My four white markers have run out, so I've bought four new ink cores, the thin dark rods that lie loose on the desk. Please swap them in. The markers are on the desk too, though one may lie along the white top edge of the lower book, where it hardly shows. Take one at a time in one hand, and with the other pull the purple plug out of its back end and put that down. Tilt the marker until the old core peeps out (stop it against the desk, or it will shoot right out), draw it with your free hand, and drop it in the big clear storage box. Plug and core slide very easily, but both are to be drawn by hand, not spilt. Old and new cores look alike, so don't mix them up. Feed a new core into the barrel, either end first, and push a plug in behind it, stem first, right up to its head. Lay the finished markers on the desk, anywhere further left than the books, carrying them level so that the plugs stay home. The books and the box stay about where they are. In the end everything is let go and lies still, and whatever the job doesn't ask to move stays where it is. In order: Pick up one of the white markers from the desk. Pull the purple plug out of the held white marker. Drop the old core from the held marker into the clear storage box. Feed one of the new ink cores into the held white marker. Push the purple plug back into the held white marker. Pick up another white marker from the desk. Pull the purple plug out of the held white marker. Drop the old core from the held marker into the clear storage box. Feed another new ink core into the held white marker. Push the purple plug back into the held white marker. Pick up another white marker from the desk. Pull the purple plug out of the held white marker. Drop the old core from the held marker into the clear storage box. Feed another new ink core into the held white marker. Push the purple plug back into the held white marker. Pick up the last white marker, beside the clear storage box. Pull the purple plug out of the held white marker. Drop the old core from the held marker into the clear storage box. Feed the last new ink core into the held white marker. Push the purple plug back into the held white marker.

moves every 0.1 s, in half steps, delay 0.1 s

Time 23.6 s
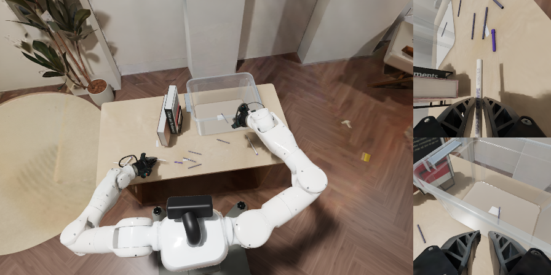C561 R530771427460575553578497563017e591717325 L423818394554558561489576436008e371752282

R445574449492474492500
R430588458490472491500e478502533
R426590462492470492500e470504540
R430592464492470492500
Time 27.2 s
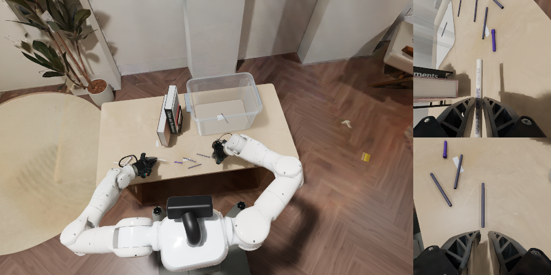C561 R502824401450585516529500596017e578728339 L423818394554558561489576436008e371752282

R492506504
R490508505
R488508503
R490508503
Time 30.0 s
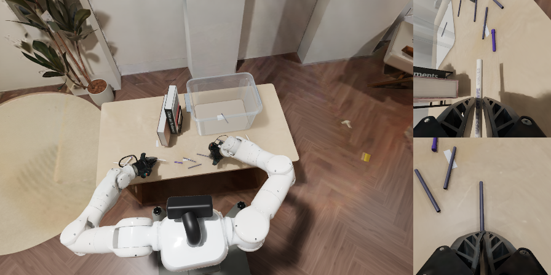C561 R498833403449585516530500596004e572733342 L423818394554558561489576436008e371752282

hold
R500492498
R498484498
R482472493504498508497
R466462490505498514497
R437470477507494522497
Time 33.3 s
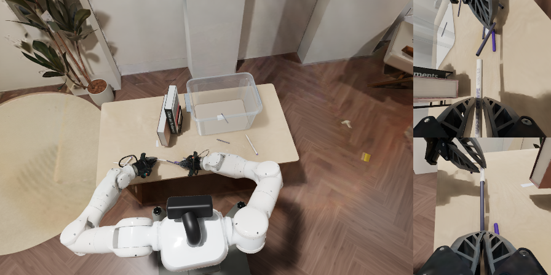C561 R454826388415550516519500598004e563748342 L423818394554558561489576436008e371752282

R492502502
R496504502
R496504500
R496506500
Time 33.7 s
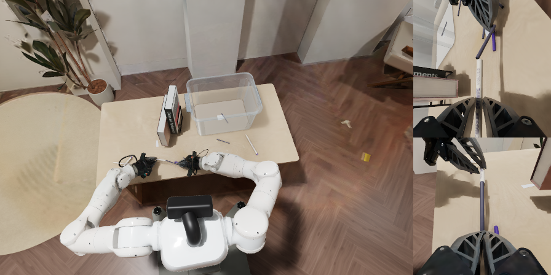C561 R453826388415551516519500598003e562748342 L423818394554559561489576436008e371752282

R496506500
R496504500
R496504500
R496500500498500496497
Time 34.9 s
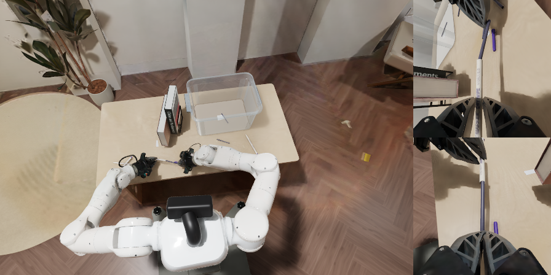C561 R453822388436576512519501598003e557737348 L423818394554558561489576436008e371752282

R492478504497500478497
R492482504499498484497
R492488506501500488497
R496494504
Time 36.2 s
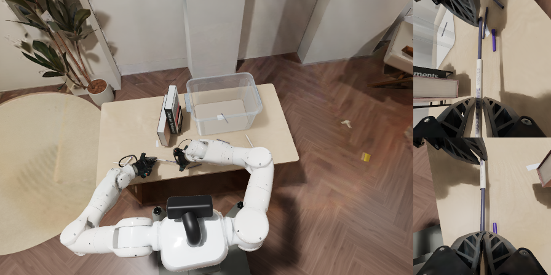C561 R451819388448585511519499598003e550733352 L423818394554558561489576436008e371752282

R462500508
R454502508
R450500507
R454502506
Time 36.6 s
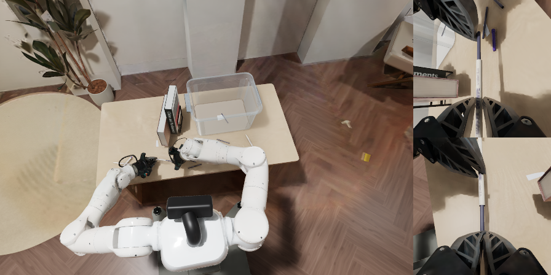C561 R444819390448584511520499598003e545733353 L423818394554558561489576436008e371752282

R466502502
R478502501
R490504499
R496504498
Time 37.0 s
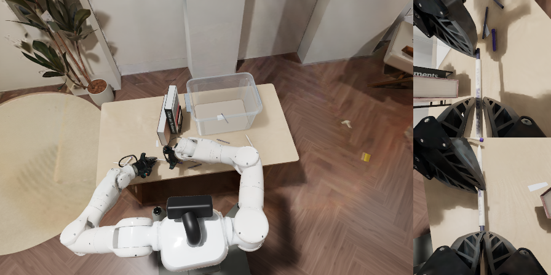C561 R438818391448584511520499598004e539734353 L423818394554558561489576436008e371752282

R498502498498498500518
R498502498498498500518
R498502498500500500513
R498504496
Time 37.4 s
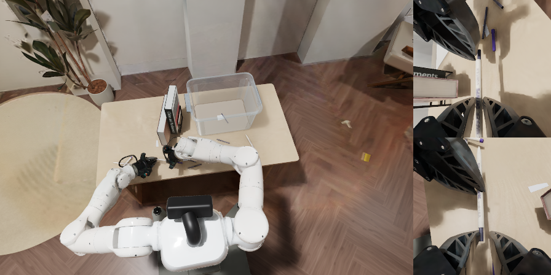C561 R438818391447584511519499598019e539734353 L423819394554559561489576436008e371752282

R500504496
hold
hold
R510502499
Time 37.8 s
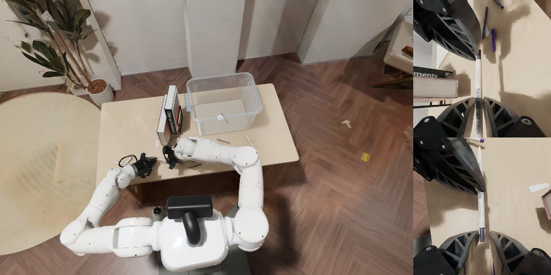C561 R438819391447584511519500598020e540734353 L423819394554559561489576436008e371752282

R520502497
R548504499 L502500500498500492493
R570504502500498498500 L502500498499500486493
R592506505500498494500 L498500502495500474493
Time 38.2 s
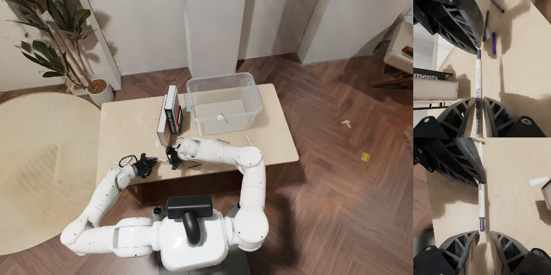C561 R444819390447584510519500598020e544734353 L424818393556557560491576436008e372753282

R600508507500498494500 L500500502492500462493
R586512507 L496500506492498460493
R566518508498500496500 L496502504494498460493
R536516502 L496504504495498472493
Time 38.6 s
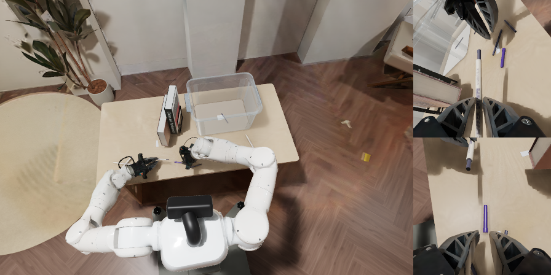C561 R461821391450586509517500599020e555731351 L425818393571542557511573433008e374757283

R518512505 L494506502495498482493
R506506502 L496500504499498490493
R504504502 L496502502
R504502502
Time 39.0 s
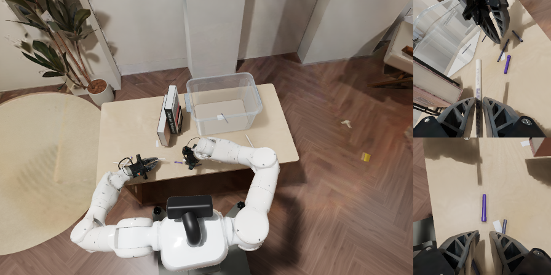C561 R464823391450586509517500599020e557731350 L425818393575534557521569431008e377760285

hold
hold
hold
R494508502
R486516503
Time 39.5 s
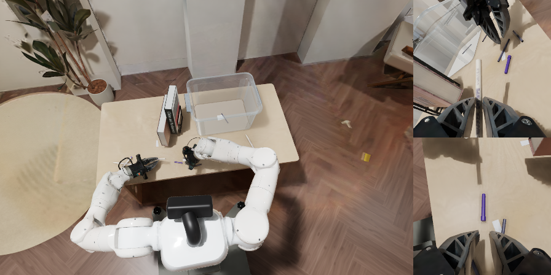C561 R464824392451587509517500598020e555732350 L425818393575534557521569431008e377760285

R474526503500502500500
R468534504
R474532503
R484528503500502500500
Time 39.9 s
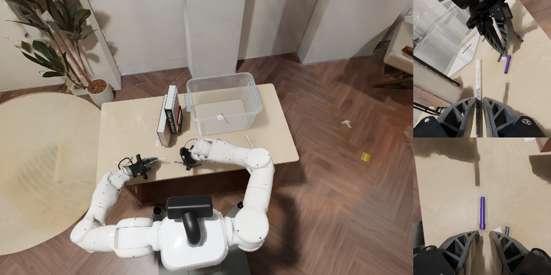C561 R459830392451586509518500598020e551735351 L425818393575534557521570431008e377760285

R494520502
R496512498
R498504500
hold
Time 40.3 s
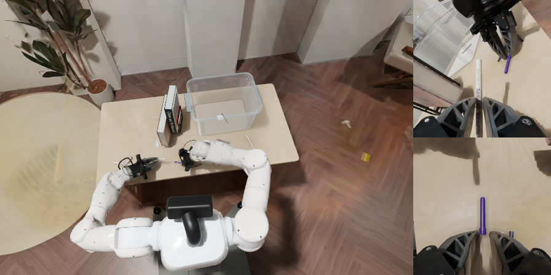C561 R459833392451587509519500598020e549737351 L425818393575534557521570431008e377760285

R498500500502500500480
R498500500502500500480
R498500498500500500492
R500500500500500500494
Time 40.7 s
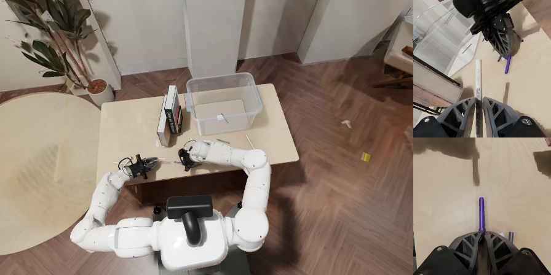C561 R458833393451587510519500598006e549737351 L425818393575534557521570431008e377760285

R500500500500500500494
R500500500500500500494
R500490500
R500480500
R498468500501500512494
R494460500505500522494
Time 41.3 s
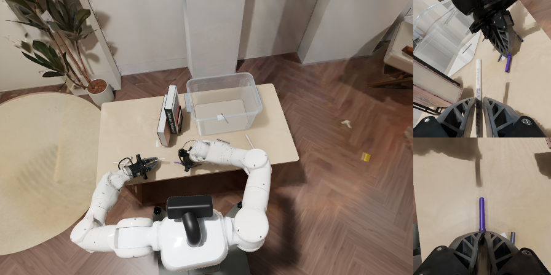C561 R458830392450586509518500598006e550737351 L425818393575534557521570431008e377760285

R494470494506500534494 L500500502500500504493
R491480485508500544494 L500500502502500508493
R495492484508500544494 L500498500503502518493
R489494483508500544494 L498500500503500526493
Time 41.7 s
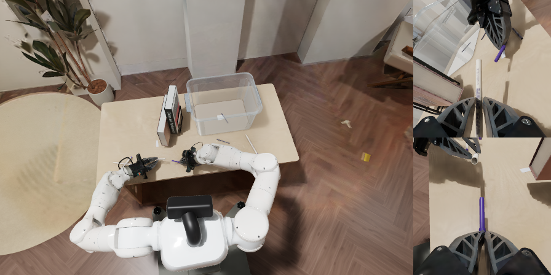C561 R455824390428569513517499598006e559740347 L424818393573537557517571432008e376759284

R480496491504500532494 L498496500506500532493
R478502499501500518494 L500498498508502536493
R476496505502500508494 L502498498506502534493
R480498503 L502496500504502530493
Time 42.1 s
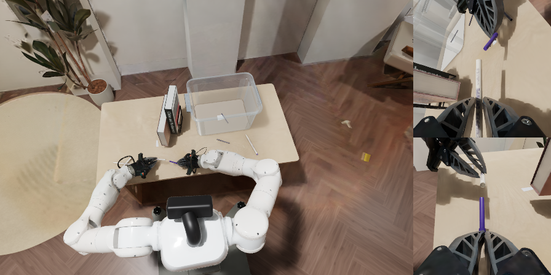C561 R451824388416553515517500599006e561746343 L423819394562552559499576435008e373755282

R488498503 L502498498503502520493
R496498504 L502500498503500512493
R500498504 L502502498502500506493
R500498504 L502502498
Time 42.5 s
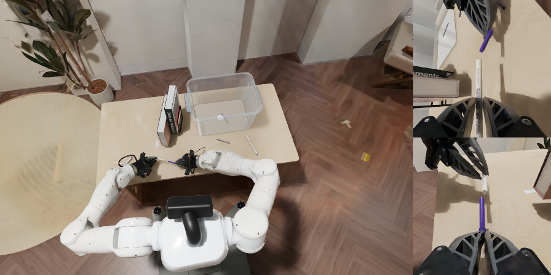C561 R449824389416552515517500599006e560746344 L423818394555558561489577437008e372752282

R500496502
R498496502
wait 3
R498498502
R494498504
R490498503
R490498503
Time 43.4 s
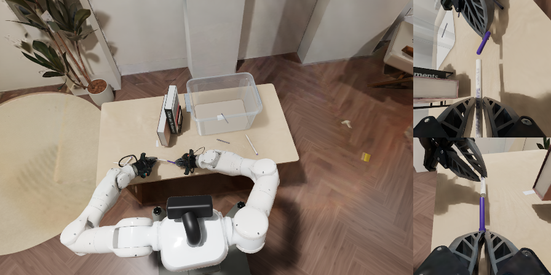C561 R449823389416552515517500599006e559747344 L423818394554558560489577437008e371752282

R492498504
R492500504
R494500502
R496502500
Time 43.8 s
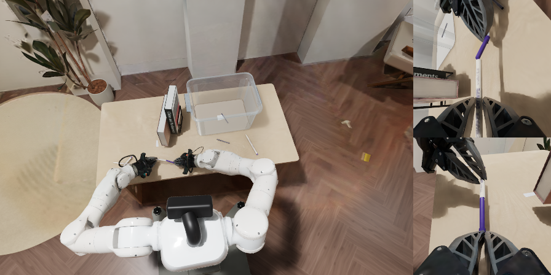C561 R447823389416552515517500599006e558747345 L423818394554558560489577437008e371752282

R498502500
R496504500
R496504500
R496504500
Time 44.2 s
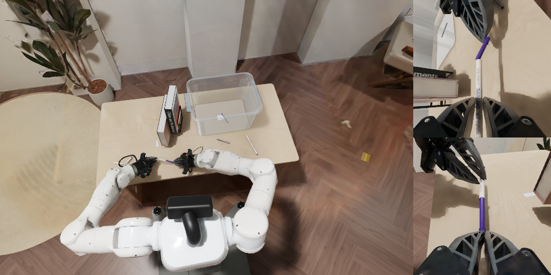C561 R446824390416552515517500598006e557747345 L423818394554558561489577437008e371752282

R496502500498500496494
R498498498498500492494
R498492500499500484494
R500488498497500478494
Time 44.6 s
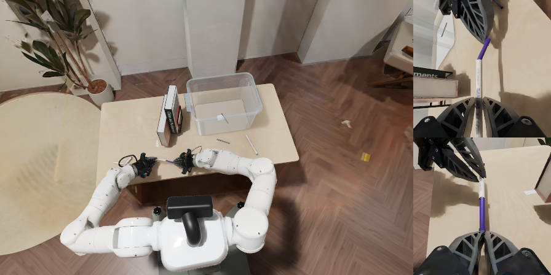C561 R446824390420558515518500598006e556745346 L423819394554558560488576437008e371752282

R498486500495498472494
R498484500496498470494
R496482500497498472494
R496482500497498474494
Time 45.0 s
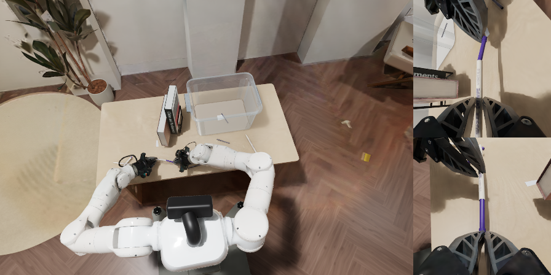C561 R447822390434574512518500598006e552738350 L423818394554558560488577437008e371752282

R494484500497498476494
R490484501497498478494
R490488501499498484494
R492492502499498490494
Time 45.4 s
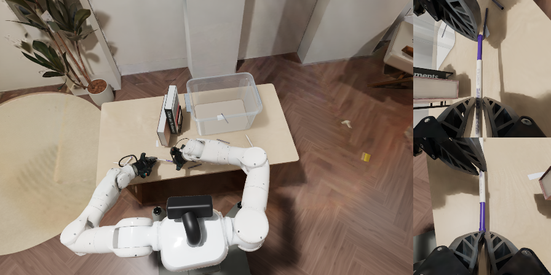C561 R446819390446583510517499598006e547734352 L423818394555558560489577437008e371752282

R496496502
hold
hold
hold
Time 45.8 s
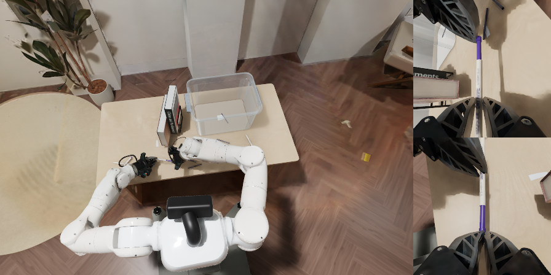C561 R445819390449585509517500599006e544733353 L423818394555558561489577437008e371752282

R492500502
R482500503
R472500505
R466500506
R470500504
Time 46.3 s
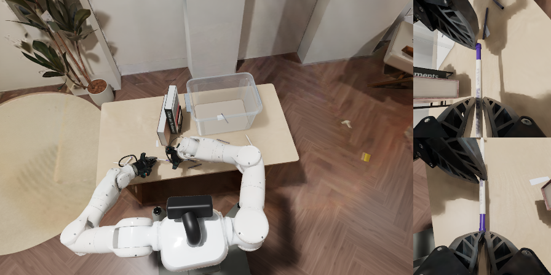C561 R441819391449585509516499599006e540733354 L423818394554558561489577437008e371752282

R478500503
R488500503
R492500502
R494500502
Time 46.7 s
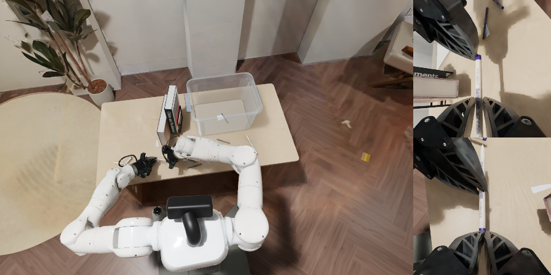C561 R438819391449585509516500599006e537733354 L423818394554558561489577437008e371752282

R496500502
R498500500502502500520
R498500500502502500520 L504498498
R498500498500500500515
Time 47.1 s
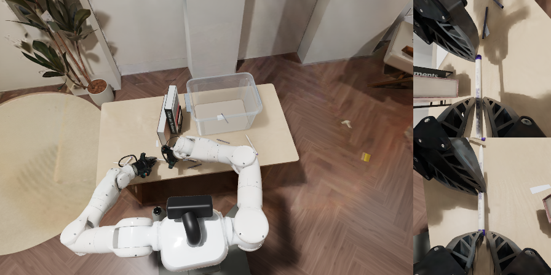C561 R437819391449585510517498599023e536734354 L423818394555558560488576437008e371752282

hold
hold
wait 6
R508500498500500500496 L492500502
R516498497 L484502503498498500493
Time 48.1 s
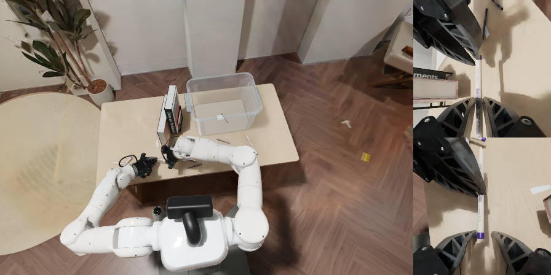C561 R437819391449585510517499599024e537733354 L423818394555558560489576437008e371752282

R534498498498500498500 L474504497488496503493
R544496496 L468504492480494505493
R538496498500502496500 L469504486470488506493
R528496499 L473508477462484506493
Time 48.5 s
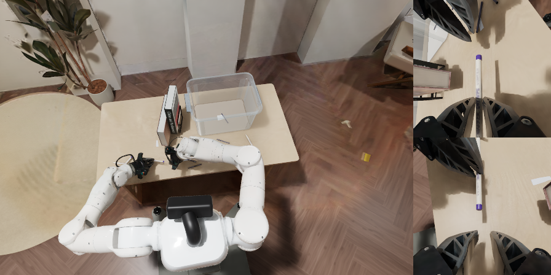C561 R444819390451586509517499598022e542733353 L417821391549569553491565424008e370750283

R512496501 L479504473458484506493
R508498504 L480506471454484506493
R502498502 L484506471452482503493
R502498504 L484508471452482501493
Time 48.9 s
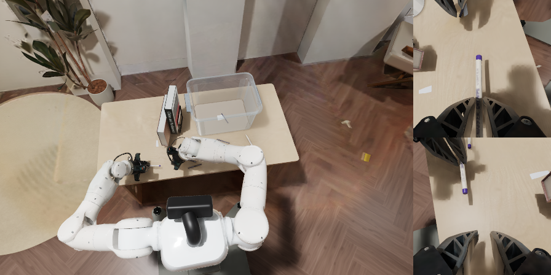C561 R445818389451587509517499599022e544732353 L412824383540586531500534406008e371749287

R504498504 L483508475456484498493
R504498504 L483512477458482498493
L487520485468486498493
L492526492478492499493
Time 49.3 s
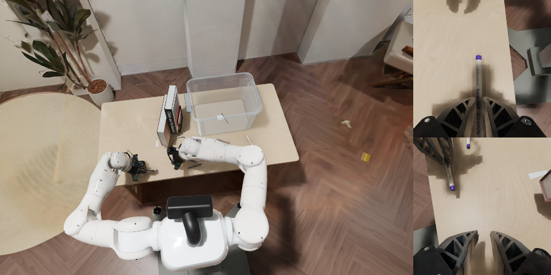C561 R446818390451587510518499598022e544732353 L409827377539592509511505401008e373752294

L494528496488496499493
L498526500
L498518500
L500510498
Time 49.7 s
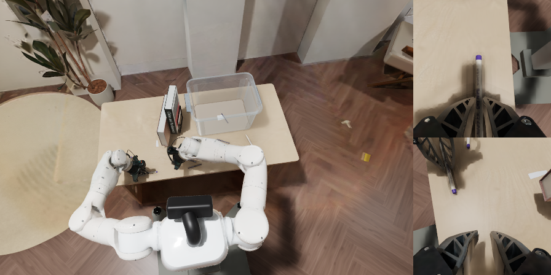C561 R446818390451587509518499598022e544732353 L408831377540592505513500401008e375754297

L500506498e496492502
L500506498e496490502
L498504498500500502514
L498504498500500500513
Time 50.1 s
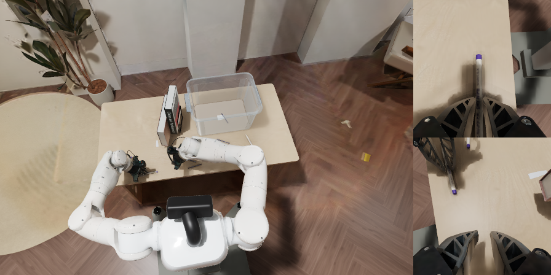C561 R446818390451587509518499598022e544732353 L408831377540592505513500401010e375753297

L500504498500500500509
L500500500
hold
hold
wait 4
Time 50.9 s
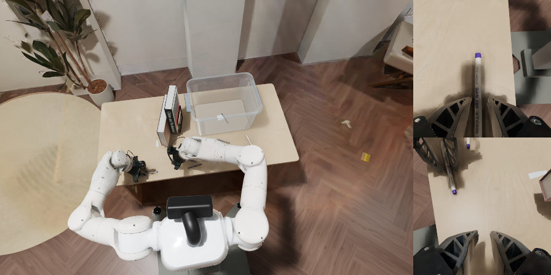C561 R446818390451587509518499598022e544732353 L408832377540592505513500401019e374753297

L500492500500500500504
L500482500
L484470503500490500500
L468462508502482500500
L437468513504466500500
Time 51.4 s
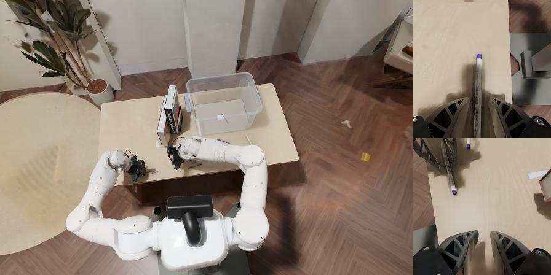C561 R446818390451587509518499598022e544732353 L406828377539592507518500402022e373751295

L419476514504454498500
L403484511504446496500
L399488511504442494500
L397492509504444492500
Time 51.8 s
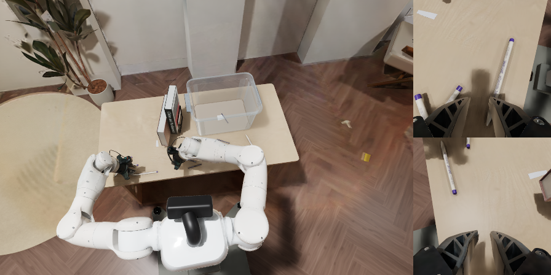C561 R446818390451587509518499598022e544732353 L388822380536590526555502416022e369745287

L399492509505446490500
L418500506504458492500
L438508505504468494500
L466512502502482496500
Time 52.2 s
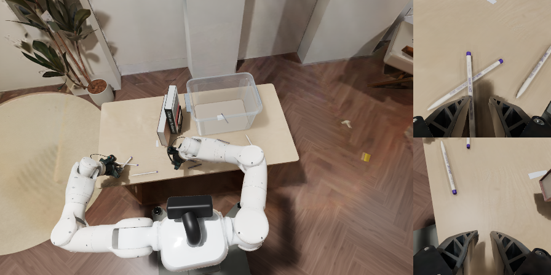C561 R446818390451587509518499598022e544732353 L372822382531586540578501437022e368743283

L484512499500492498500
L496506502
hold
hold
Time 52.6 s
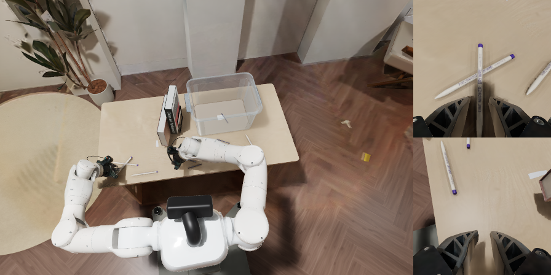C561 R446818390451587509518499598022e544732353 L370824382531586541580500440022e368744283

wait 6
L506506506
L509512513
L515522519
L517528523
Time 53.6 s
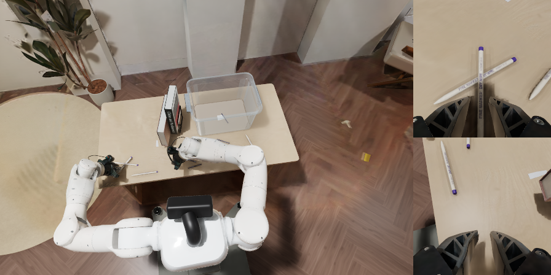C561 R446818390451587509518499598022e544732353 L371825384531586541580500440022e369746284

L513530517
L506528508498500500500
L502520502
L502512500
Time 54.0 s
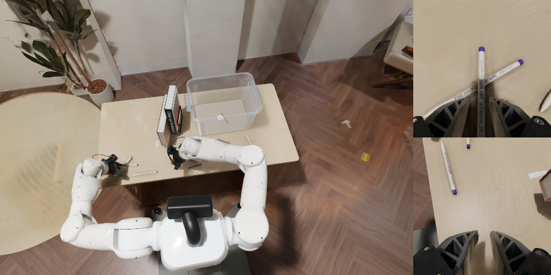C561 R446818390451587509518499598022e544732353 L373831387531586541580500440022e371751287

L500506498
hold
L500502498500500500477
L500502498500500500477
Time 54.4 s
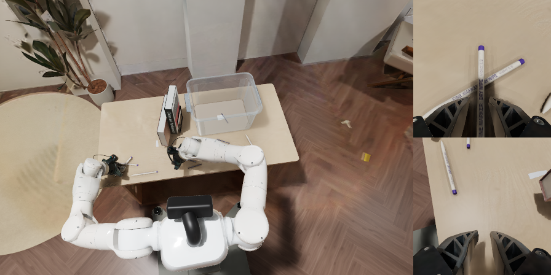C561 R446818390451587509518499598022e544732353 L373831387531586541580500440010e372751288

L500502498498500500490
L500502498498498500491
L500500498500498500491
L500500498500500500491
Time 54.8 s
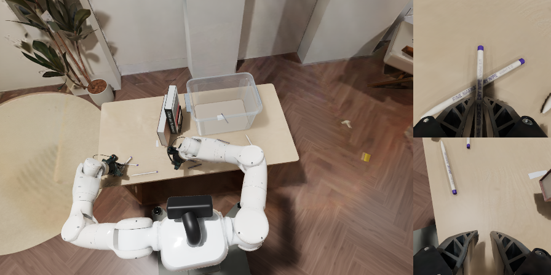C561 R446818390451587509518499598022e544732353 L373831387530586541580500441009e372751288

hold
hold
hold
hold
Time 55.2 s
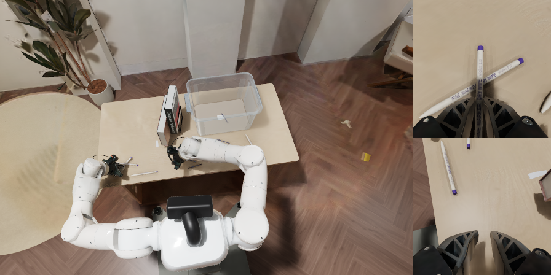C561 R446818390451587509518499598022e544732353 L373831387531586540580499440009e371751288

L500492502
L500482502
L510468503504506506491
L518460505508512508491
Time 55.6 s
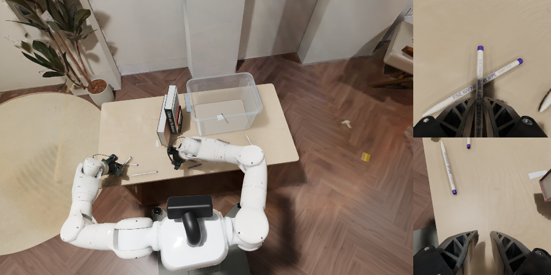C561 R446818390451587509518499598022e544732353 L373828387529587541579502439009e371750287

L538466506513524515491
L550474511519532521491
L566484510525540525491
L570490508527544525491
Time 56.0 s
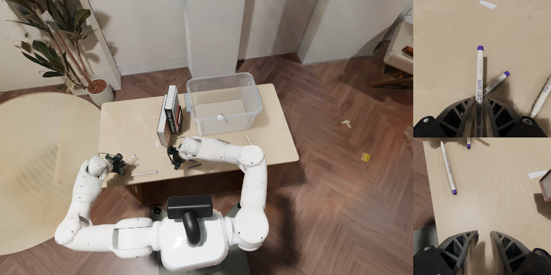C561 R446818390451587509518499598022e544732353 L380823389526585546567518428009e369746284

L576494506527546523491
L572494508529546522491
L572494506531546516491
L572494506531546514491
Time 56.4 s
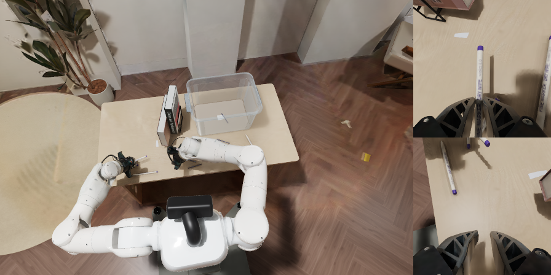C561 R446818390451587509518499598022e544732353 L394821392528579555535545418009e368745282

L570496506531546512491
L572494508532546508491
L568496506530542504491
L564494509528540501491
